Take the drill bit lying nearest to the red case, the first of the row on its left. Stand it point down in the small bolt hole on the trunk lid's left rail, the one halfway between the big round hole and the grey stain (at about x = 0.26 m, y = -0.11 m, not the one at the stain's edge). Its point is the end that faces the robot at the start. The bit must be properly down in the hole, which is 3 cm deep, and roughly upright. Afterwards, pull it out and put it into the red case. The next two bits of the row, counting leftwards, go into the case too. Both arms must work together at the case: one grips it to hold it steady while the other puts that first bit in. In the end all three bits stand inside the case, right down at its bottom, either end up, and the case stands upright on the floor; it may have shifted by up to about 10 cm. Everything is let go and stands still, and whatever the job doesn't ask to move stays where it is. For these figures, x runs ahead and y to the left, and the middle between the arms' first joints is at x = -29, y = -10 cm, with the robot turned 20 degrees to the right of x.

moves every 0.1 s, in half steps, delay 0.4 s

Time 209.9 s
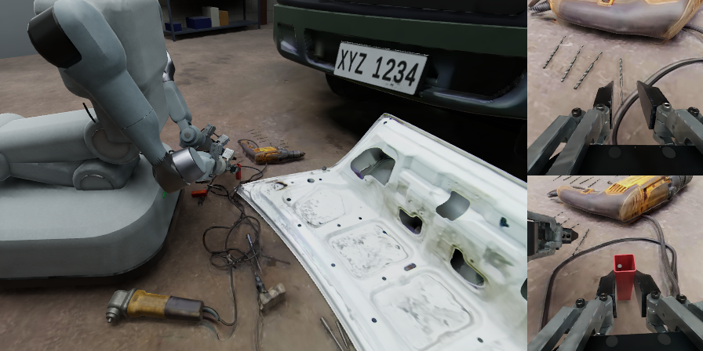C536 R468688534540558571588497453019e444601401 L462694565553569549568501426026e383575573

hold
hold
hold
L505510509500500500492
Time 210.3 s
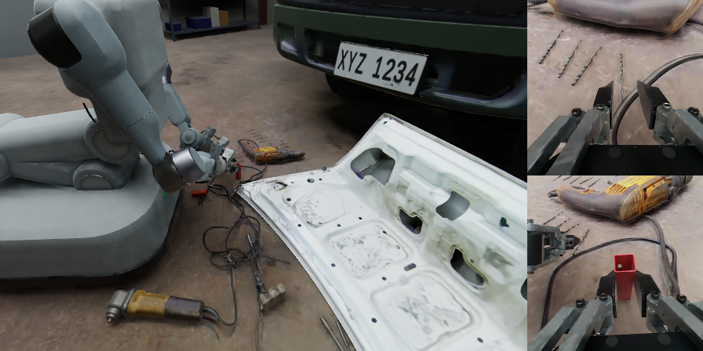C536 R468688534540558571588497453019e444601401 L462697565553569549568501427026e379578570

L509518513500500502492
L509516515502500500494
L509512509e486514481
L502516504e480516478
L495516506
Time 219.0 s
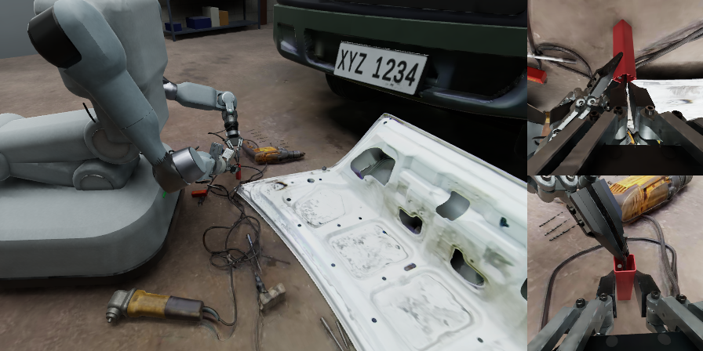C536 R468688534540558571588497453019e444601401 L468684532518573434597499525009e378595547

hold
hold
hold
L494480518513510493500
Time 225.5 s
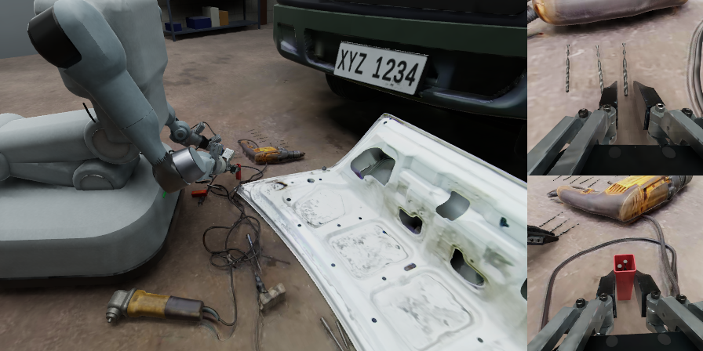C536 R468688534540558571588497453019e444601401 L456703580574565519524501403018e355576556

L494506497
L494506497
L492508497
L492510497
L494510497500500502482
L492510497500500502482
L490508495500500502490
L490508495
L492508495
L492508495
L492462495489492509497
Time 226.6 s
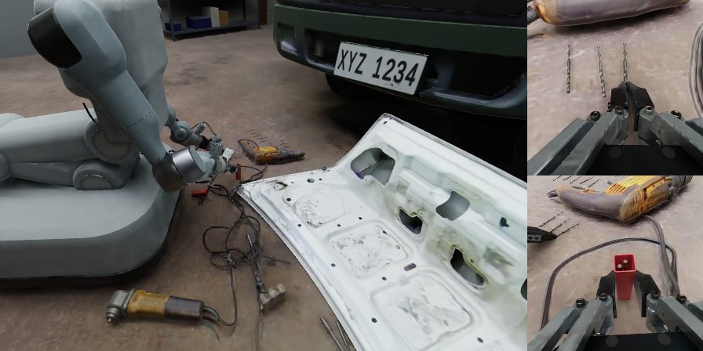C536 R468688534540558571588497453019e444601401 L457703580574564519524501403004e354575556

L490418495476482516497
L507400491475480514497
L522412478475480510497
L521432470475480512497e479464506
L519444474475480512497
L522450474475480510497
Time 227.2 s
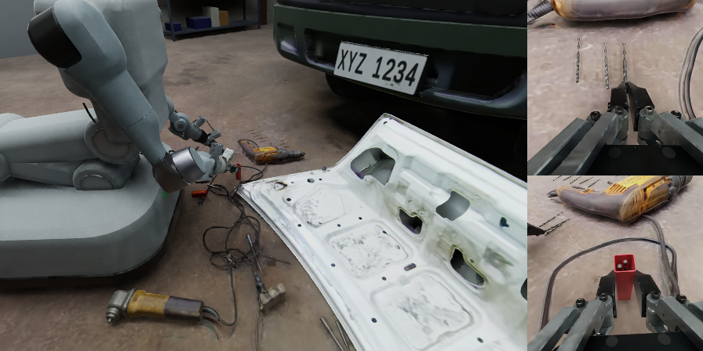C536 R468688534540558571588497453019e444601401 L453696580566573518534493406004e350567560

L519458474475480514497
L519462474475478514497
L522460474477478512497
L523462472477478512497
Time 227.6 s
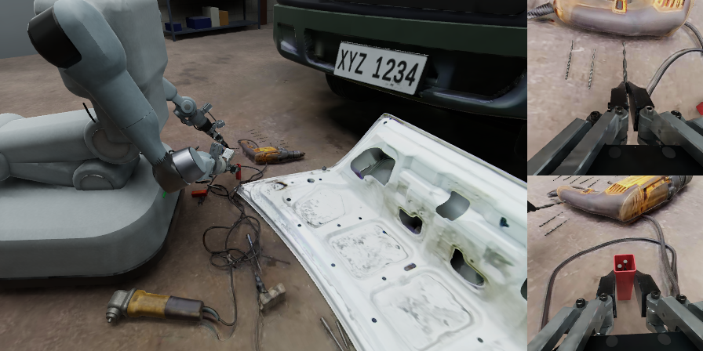C536 R468688534540558571588497453019e444601401 L455685574555582513549480415004e347560562

L524462474477480512497
L524464476475480512497
L524464476475478512497
L522466476477478512497e526506520
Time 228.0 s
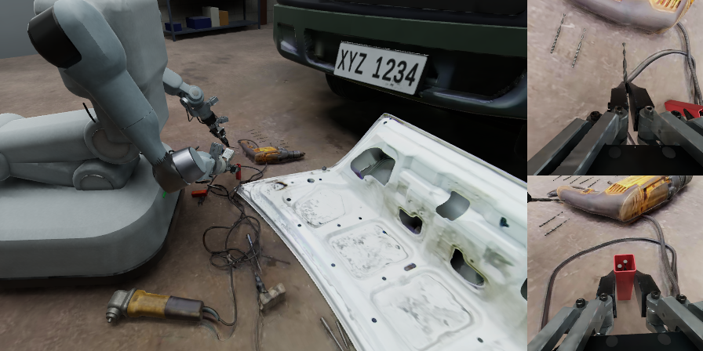C536 R468688534540558571588497453019e444601401 L456680567543590504565472430004e347560562

L522466474477478512497e531498529
L518468478477480514497
L518468476477480514497
L518468480477478514497
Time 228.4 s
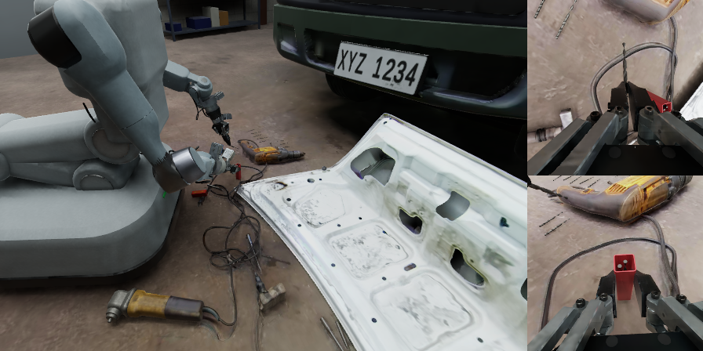C536 R468688534540558571588497453019e444601401 L458674560534594492579467448004e350564562

L518470480477478514497
L518472482477478514497e529510515
L518474480477478514497e528516507
L516478477476478516497
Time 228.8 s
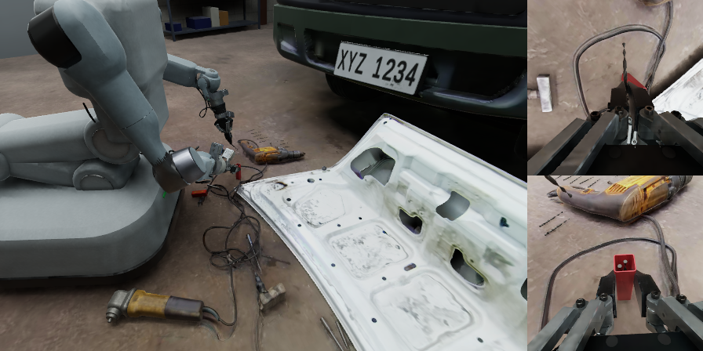C536 R468688534540558571588497453019e444601401 L460668553525594478589468467004e355566566

L516480475476478516497
L515486471474478516497e524538482
L515490471475478514497e520546474
L519498466475476514497
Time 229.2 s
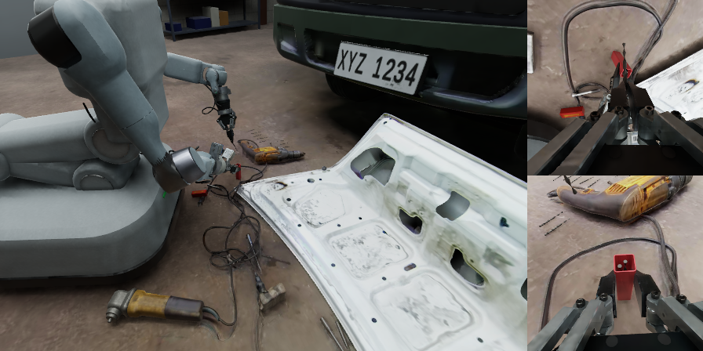C536 R468688534540558571588497453019e444601401 L462663546519591464596475488004e361569567

L519502466474476516497
L517508465477480514497
L519506474481482510497
L516504481485486509497
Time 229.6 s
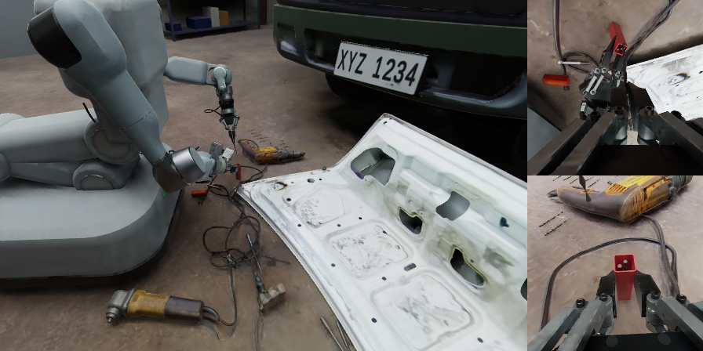C536 R468688534540558571588497453019e444601401 L465660539516585450599485508004e365577563

L511502489489490505497
L506506499496496502497
L502510504
L500512502
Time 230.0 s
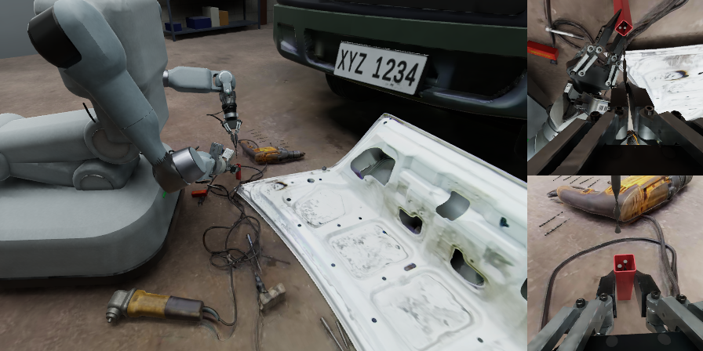C536 R468688534540558571588497453019e444601401 L467662531516578439598497522004e370587555

L502512500
L502512502
L502512502
L502506502
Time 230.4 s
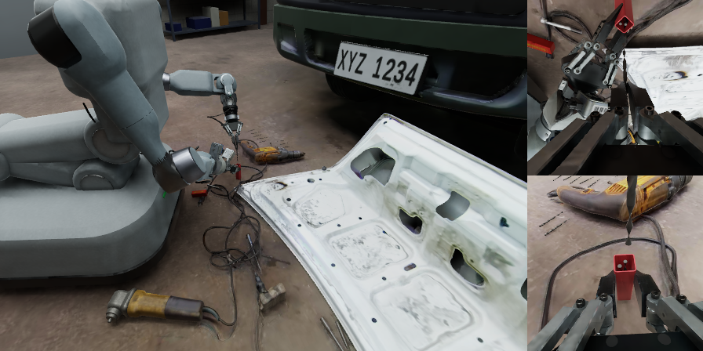C536 R468688534540558571588497453019e444601401 L468663530516576437597500525004e372590552

hold
hold
hold
hold
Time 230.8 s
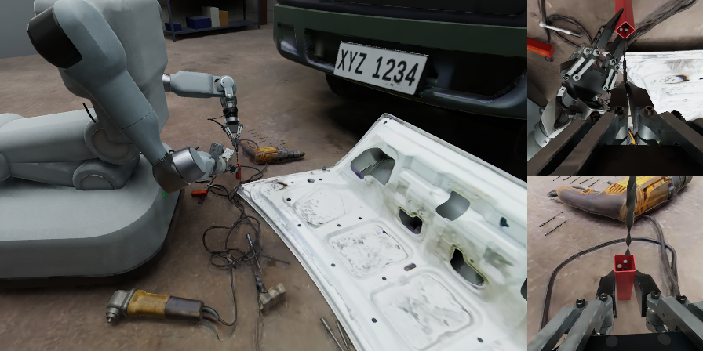C536 R468688534540558571588497453019e444601401 L468666530516576437597500525004e372590551

L500508502
L502516500
L500518498
L500518498
L500520500
L500520498
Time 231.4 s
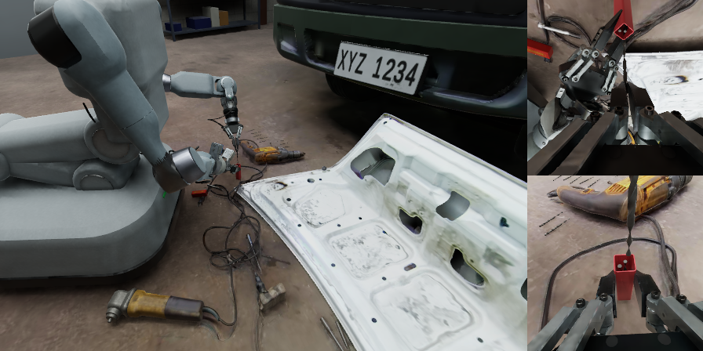C536 R468688534540558571588497453019e444601401 L468667530516576437597499525004e372591551

L498520498
L498520498
L498522500
L500522498
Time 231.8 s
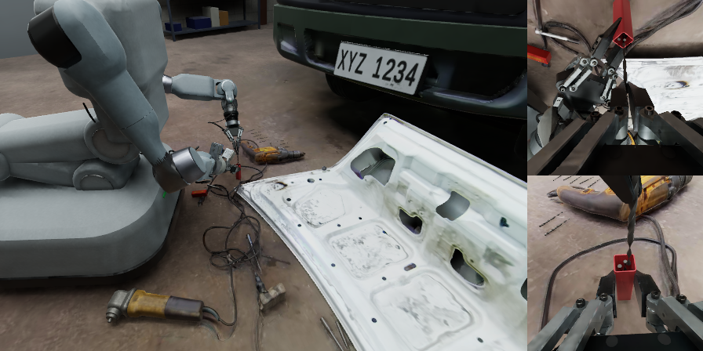C536 R468688534540558571588497453019e444601401 L469671530516576437597499525004e373591551

L500520498
L500514498
L498516500e505510486
L500520500e505510484
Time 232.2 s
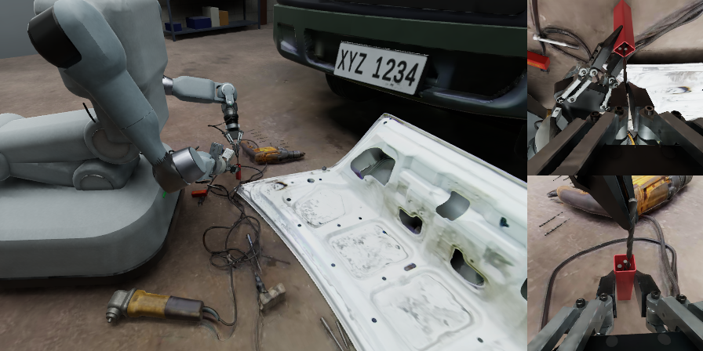C536 R468688534540558571588497453019e444601401 L468675530516576437597499525004e374592550

L500520498
L500518500
L498516498
L498516498
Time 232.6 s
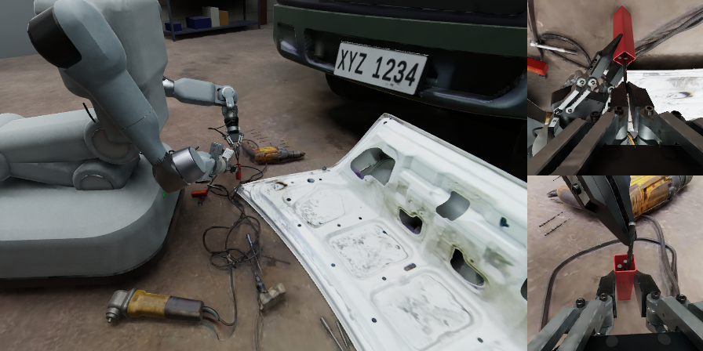C536 R468688534540558571588497453019e444601401 L468678530516576437597499525004e375593549

L500516500
L500514498
L500510498500500500514
L498508498500500500511
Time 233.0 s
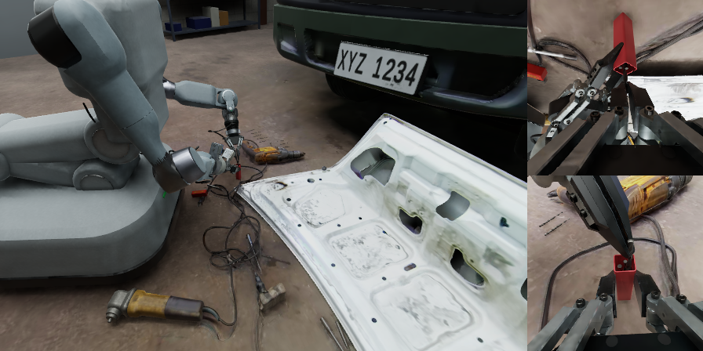C536 R468688534540558571588497453019e444601401 L468681530516576437597500525004e377594548

L498504500500500500508
hold
hold
hold
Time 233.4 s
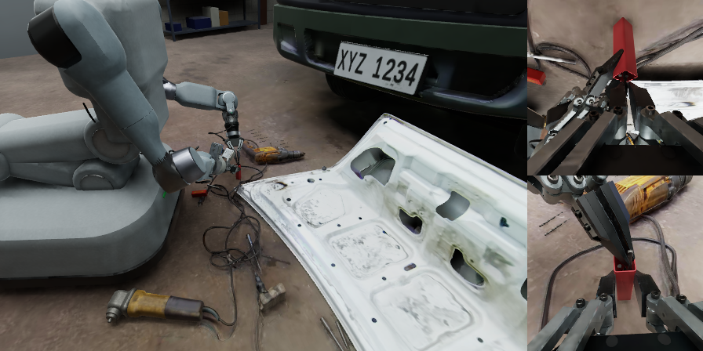C536 R468688534540558571588497453019e444601401 L468684530516576437597499525009e377595547

R500500500500500500526 L500478500
R500502500500500500526 L500456500
R498500498500500500523 L496446518506500501500
R497498494500500500508 L491450531510500503500
R488476477 L489458537512500503500
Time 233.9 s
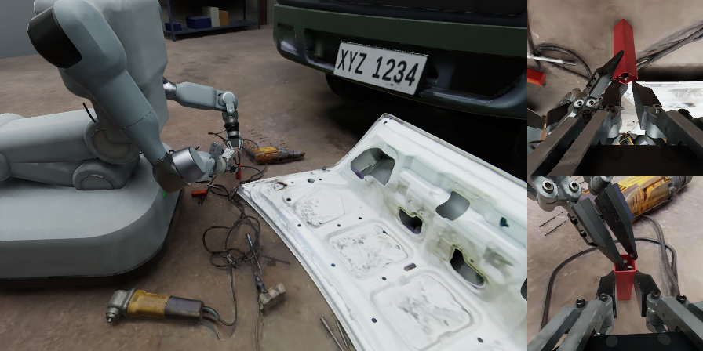C536 R468688534540558571588497453020e444601401 L468683530516576437597500525014e377595547

R481460464e487502443 L489466535512500501500
R480460474e484502450 L489476527508502501500
R485462487 L492482519506502503500
R489464489 L494486518
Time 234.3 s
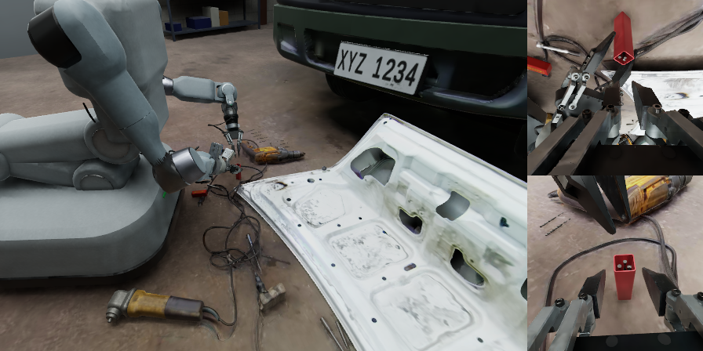C536 R467688533540558571588497452043e444601399 L468674534516579440597500526014e374592550

R491468487 L495488516506500503500e492482519
R495472489 L493492513e490482521
R497476492 L493492507
R499482494e487502485 L493496505
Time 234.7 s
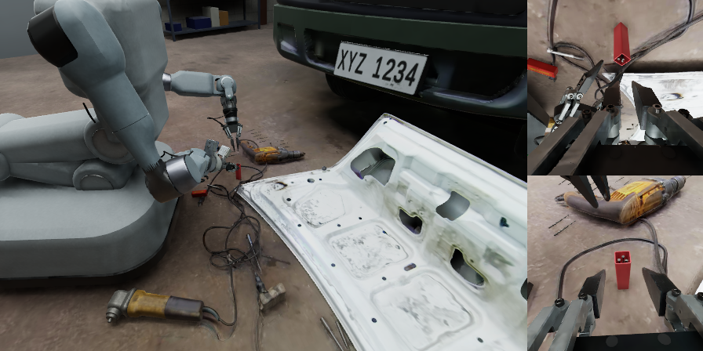C536 R464681528540558571588497453044e443601391 L466670539515582445597499525014e372590553

R499484494e485504485 L497494506504500500500
R495488493 L497494508
R495488493 L497494508
R497486494 L497494510
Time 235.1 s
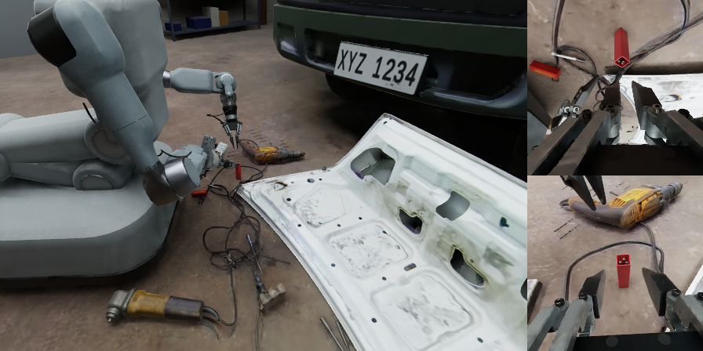C536 R463676526540558571588497453044e443600387 L466668541514583446597500525014e371587555

R498492496 L495496506
R500496498 L496498504
Le499492510
Le499492510
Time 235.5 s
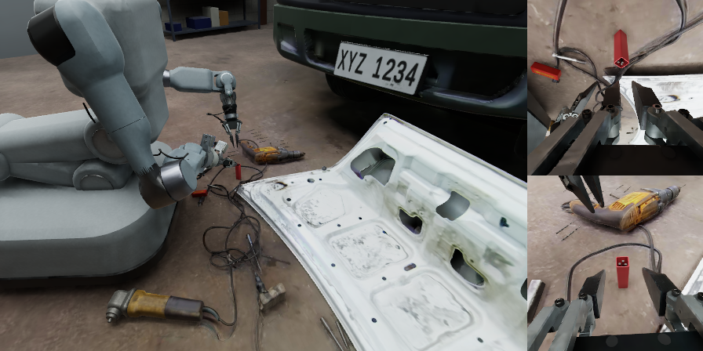C536 R462673524540558571588498453044e442600385 L466667542514584448597499525014e371587556

hold
hold
hold
hold
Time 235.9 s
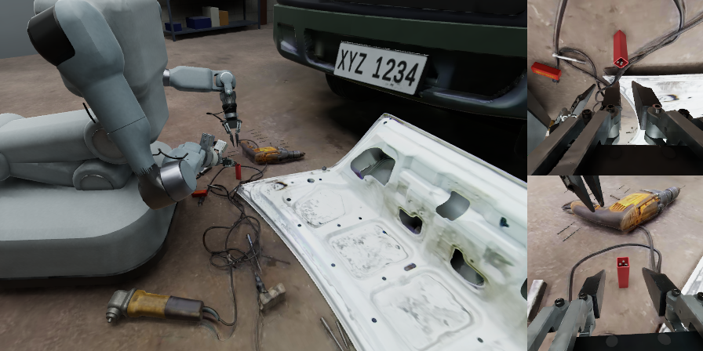C536 R462673524540558571588498453044e441600384 L466667543514584448597499525014e371586556

hold
hold
hold
hold
